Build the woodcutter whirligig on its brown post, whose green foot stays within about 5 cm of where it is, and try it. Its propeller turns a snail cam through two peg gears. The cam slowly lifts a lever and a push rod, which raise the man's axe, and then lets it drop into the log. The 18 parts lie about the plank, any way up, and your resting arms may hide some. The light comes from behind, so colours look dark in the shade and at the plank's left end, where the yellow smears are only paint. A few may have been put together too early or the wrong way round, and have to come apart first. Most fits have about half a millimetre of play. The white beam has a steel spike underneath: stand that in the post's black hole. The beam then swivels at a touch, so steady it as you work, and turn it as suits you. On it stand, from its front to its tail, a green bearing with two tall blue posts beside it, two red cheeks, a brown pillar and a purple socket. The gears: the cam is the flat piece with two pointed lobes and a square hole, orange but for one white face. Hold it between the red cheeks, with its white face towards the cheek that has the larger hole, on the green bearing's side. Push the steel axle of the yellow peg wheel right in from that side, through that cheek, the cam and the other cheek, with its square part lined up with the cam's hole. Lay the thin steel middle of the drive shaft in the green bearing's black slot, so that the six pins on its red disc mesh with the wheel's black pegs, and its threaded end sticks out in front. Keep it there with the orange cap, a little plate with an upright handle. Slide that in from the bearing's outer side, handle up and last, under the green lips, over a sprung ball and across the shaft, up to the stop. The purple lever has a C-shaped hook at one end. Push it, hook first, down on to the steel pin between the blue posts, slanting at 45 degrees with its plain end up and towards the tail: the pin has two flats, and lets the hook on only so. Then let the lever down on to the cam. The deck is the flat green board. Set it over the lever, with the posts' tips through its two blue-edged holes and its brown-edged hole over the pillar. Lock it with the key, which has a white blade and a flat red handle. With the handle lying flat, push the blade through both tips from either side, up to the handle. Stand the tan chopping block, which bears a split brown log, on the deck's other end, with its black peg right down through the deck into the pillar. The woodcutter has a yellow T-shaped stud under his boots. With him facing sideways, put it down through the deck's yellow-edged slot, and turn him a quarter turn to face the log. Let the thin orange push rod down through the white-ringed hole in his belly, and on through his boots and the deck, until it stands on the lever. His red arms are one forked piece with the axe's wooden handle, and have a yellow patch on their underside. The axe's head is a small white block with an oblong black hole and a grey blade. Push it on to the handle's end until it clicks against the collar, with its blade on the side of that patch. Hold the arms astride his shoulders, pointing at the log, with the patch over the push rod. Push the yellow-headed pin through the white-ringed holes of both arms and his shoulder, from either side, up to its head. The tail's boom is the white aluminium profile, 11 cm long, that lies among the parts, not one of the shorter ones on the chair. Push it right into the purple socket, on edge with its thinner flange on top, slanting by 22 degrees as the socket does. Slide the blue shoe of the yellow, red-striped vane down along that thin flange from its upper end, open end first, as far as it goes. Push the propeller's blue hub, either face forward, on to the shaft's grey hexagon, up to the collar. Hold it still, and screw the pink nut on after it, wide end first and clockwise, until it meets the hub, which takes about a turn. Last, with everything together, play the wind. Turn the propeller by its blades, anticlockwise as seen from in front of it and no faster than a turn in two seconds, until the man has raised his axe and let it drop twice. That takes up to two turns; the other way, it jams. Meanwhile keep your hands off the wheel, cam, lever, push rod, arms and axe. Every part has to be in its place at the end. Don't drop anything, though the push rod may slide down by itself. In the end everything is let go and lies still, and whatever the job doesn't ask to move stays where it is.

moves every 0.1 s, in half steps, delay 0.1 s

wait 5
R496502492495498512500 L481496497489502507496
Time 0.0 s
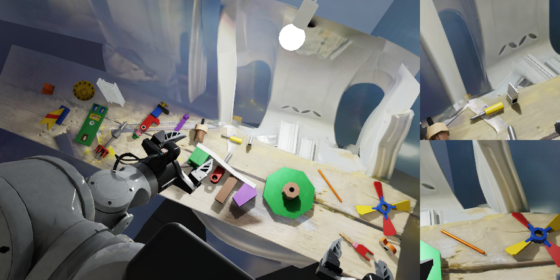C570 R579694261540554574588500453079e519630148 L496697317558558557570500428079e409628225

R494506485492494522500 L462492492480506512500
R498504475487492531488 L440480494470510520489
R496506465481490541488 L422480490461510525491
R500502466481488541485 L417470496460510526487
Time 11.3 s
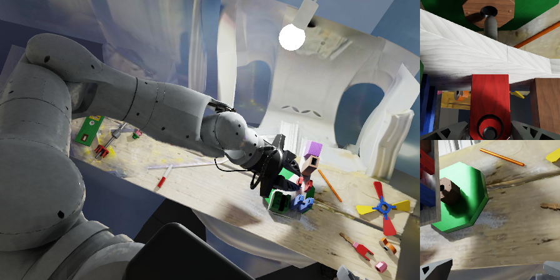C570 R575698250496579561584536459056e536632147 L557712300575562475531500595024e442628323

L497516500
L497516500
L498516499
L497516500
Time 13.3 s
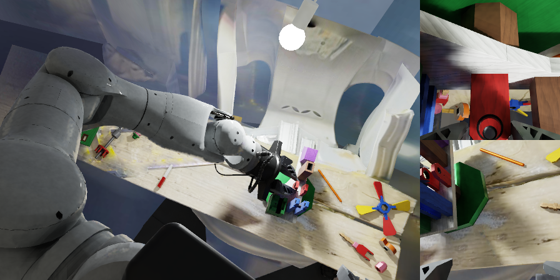C570 R575698250496579561584536459056e536632147 L558723300575561475532501595024e447633320

hold
hold
L497500500500500500516
L497500500500500500516
L497500500500500500514
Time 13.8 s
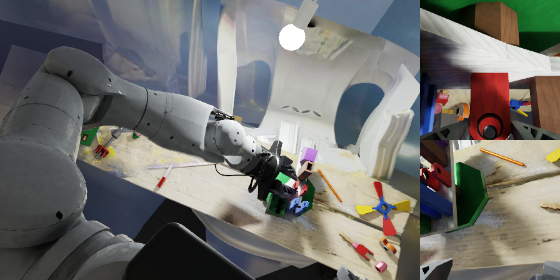C570 R575698250496579561584536459056e536632147 L558723300575561475532501595030e447633320

L499502502
L497504503
L497504503
L496504502
L485494506
L473484511
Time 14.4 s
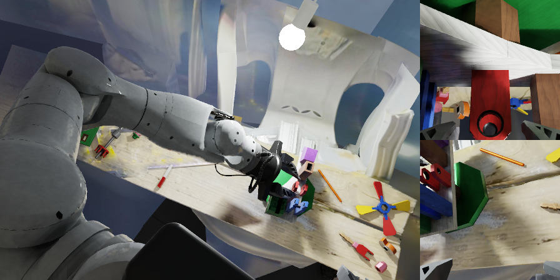C570 R575698250496579561584536459056e536632147 L557722300575561474532501595038e445632320

L451470521496494502500
L435460524493486502500
L427470531482466506500
L429480529472448508500
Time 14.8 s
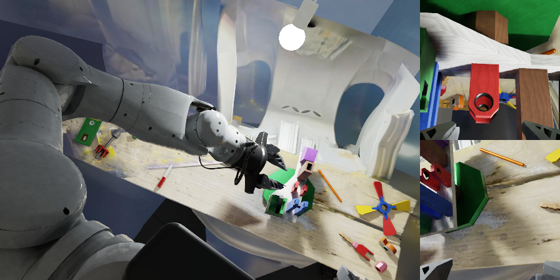C570 R575698250496579561584536459056e536632147 L548716305577560479523505597038e435627321

L426490526470442508506
L427490525470444508506
L428488526470444508506
L430488527470444508500
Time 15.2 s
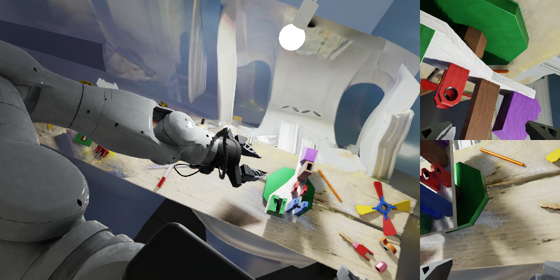C570 R575698250496579561584536459056e536632147 L534713312578562498481526595044e421622317

L431488526468444507505
L430488527470442508500
L429488529470442508500
L428488526469444506500
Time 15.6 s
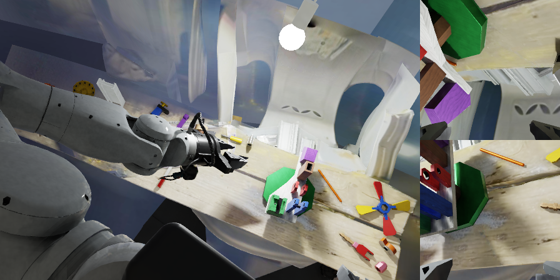C570 R575698250496579561584536459056e536632147 L520710319572568516443543570048e411615314

L429488529469444503500
L429488529469444500500
L426486532471442497500
L425486531471442494500
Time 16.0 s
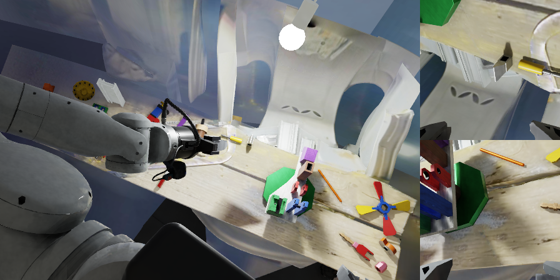C570 R575698250496579561584536459056e536632147 L506707326562573529422555529049e405607311

L425486531471444491506
L425486534472444490506
L424486535476444488500
L423486532476444485500
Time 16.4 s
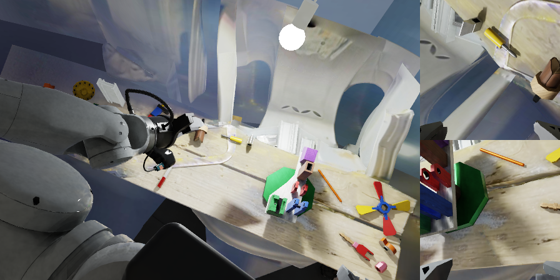C570 R575698250495579561584536459056e536632147 L491704333554576538424563482054e400597308

L422488531476442485500
L422488531475442487500
L425486531476444485500
L425482534477444484500
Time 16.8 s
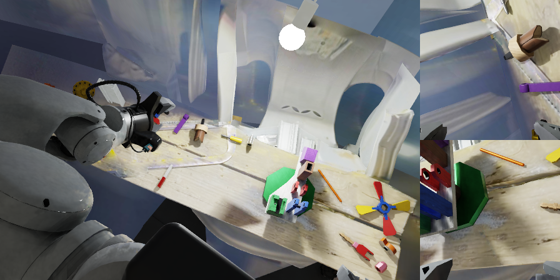C570 R575698250495579561584536459056e536632147 L475701340545578545448563442054e398588305

L422480531477442484500e499444492
L423478529480440483500e504444493
L425480524479442490500
L428478523474442494500
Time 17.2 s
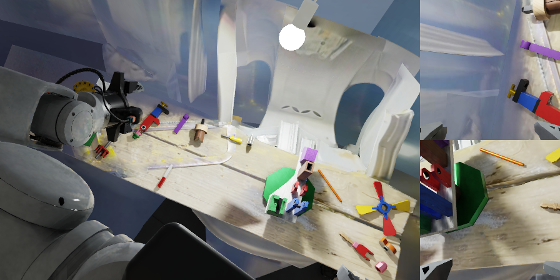C570 R575698250495579561584536459056e536632147 L459697346533581549487555417054e397577302

L433474527474442494500
L435472531475444495500
L430474530474444497500
L429470535474442497500
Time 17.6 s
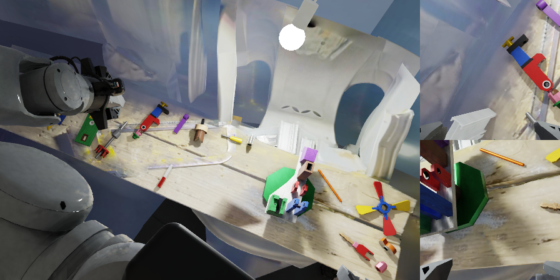C570 R575698250495579561584536459056e536632147 L445693349517590541527535410054e396570297

L429472535473442498500
L431472536473442498500
L429472535474442497500
L428472536476440498500e505500507
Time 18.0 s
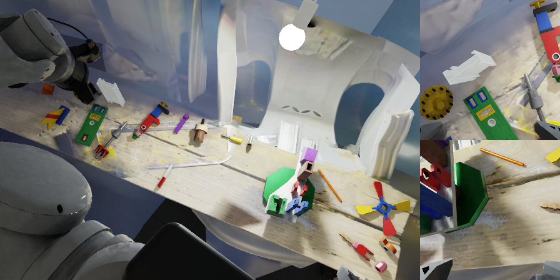C570 R575698250495579561584536459056e536632147 L432689353504597523563515424054e395568295

L426472535474440499500e507504516
L429476532473442498500
L443482528478456498500
L457486524486468498500
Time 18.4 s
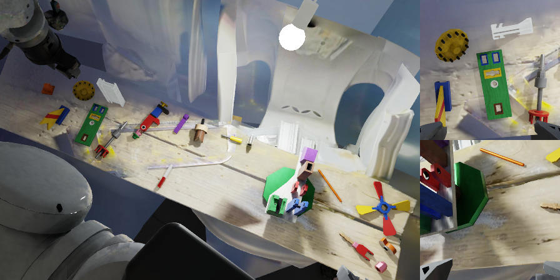C570 R575698250495579561584536459056e536632147 L418684358500600504589502454054e396570297

L478494513494482500500e510498513
L491498508e508490509
L494502500
hold
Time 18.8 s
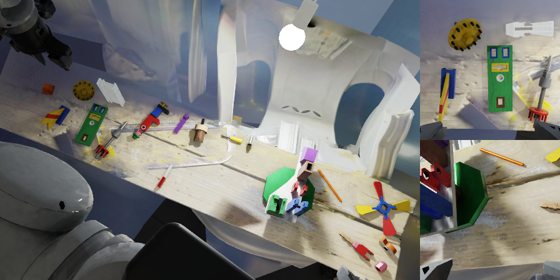C570 R575698250495579561584536459056e536632147 L415683360500600500593500464054e397571299

hold
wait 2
R512510505493490496500 L499514502504490495500
R524520512484478491500 L497530503506480492500
R543530523474464484494 L493552499509466492495
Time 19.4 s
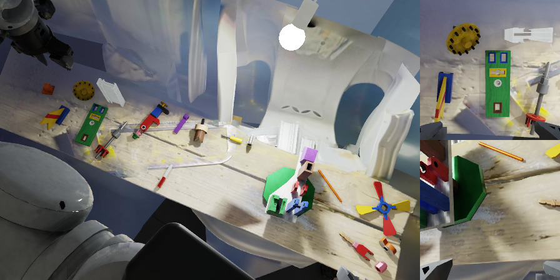C570 R576699250494582558586534462056e542632148 L415684361502600502595498469054e397571299

R555538531467454480494e699480549 L496564502513458487495
R563538534465450479493e731442573 L496570499513456487493
R566542527462448476500 L493570499512456489500
R568542528462450476494 L496570499512456486494
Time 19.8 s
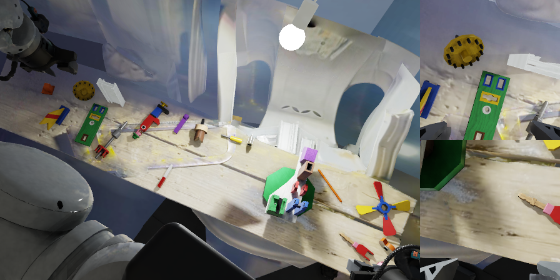C570 R585708255489593534597517485048e576628159 L415697363509599514600491498048e396575300

R572538532462450476500e637432648 L494570498512456486495
R582540533458446472494e619426673 L494572498513456487493
R599546531452438467495e604420702 L494572498512456489495
R622550529446430462493e584424724 L494572495510456488494
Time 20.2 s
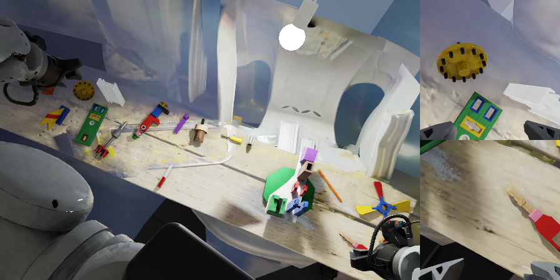C570 R588715260489598516599510508041e596621180 L415710364513595528594479528040e397582303

R646552531439422454500e560430743 L494572498513456487500
R666546532437418450494e531434756 L494572498513456487494
R675536537439418449500e497444753 L495572496512456486495
R657516537452436455500e475458701 L494556498508468491500
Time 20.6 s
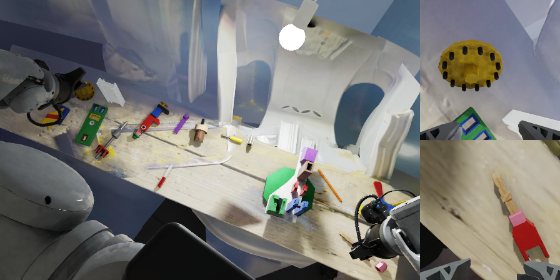C570 R598728263501599487590505543033e603617208 L414724365511590542577466554033e398592306

R611500539469458466500e465480635 L495542496507478495500
R546500520487482484500 L496518502504488498500
R509502505497496497500 L498508496
hold
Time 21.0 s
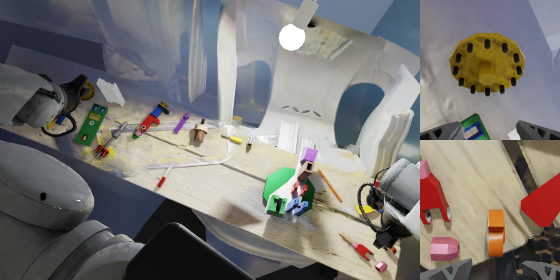C570 R615729268524593472577500564032e599613233 L414731365508588547567461563032e400599307

hold
hold
hold
R496520505 L490512515
R495536509 L484522528
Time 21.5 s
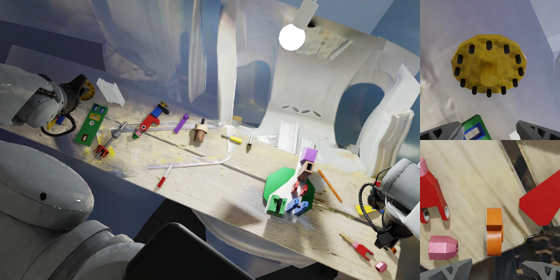C570 R615730268524593472577500564032e599613234 L413731365508588546567461563032e400599307

R489538507499500502500 L487518528
R492532504 L492516525
R496528502 L493518520
R496526499499502502500 L497516519
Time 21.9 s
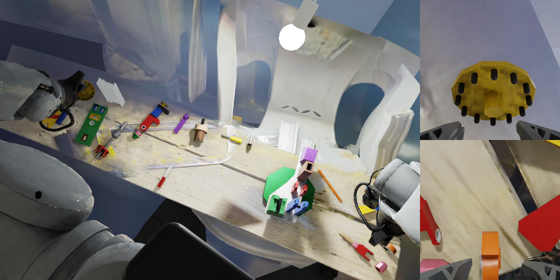C570 R615736270524593471577500564032e595618236 L411735370507588546567461563032e402604308

R497520500 L498512514
R497516497 L501510511
R498514496 L504512508
R498514496 L505512509
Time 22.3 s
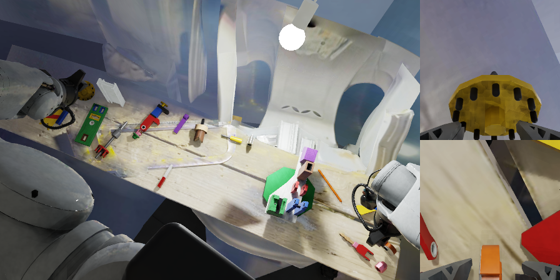C570 R615739269523593471577501563032e593621238 L410738372507588546567461563032e403607309

R500514497 L506512508
R500514497e491506511 L504510508e499518492
R498510499e494502510 L503506505e498514490
hold
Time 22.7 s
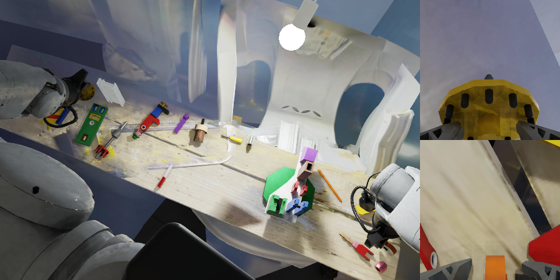C570 R615742268522593471578501563032e592622238 L410740374508588547567461563032e404610308

R502498501500500500468 L501502498500500500468
R500500503500500500468 L503502497500500500468
R499500502500500500482 L503502497500500500482
R499500502500500500490 L503502497500502500488
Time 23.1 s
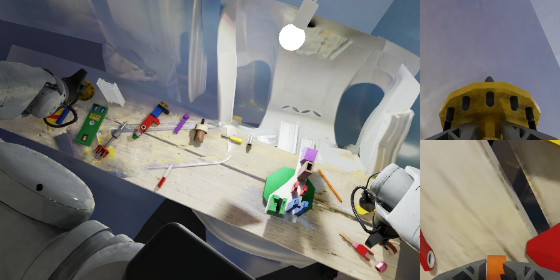C570 R615742269522593471578501563012e591622239 L410740374507588547567461563013e404611308

R498500499500500500490 L504502498500502500488
R498500499500500500490 L504502498500500500488
L504502498
L504502498
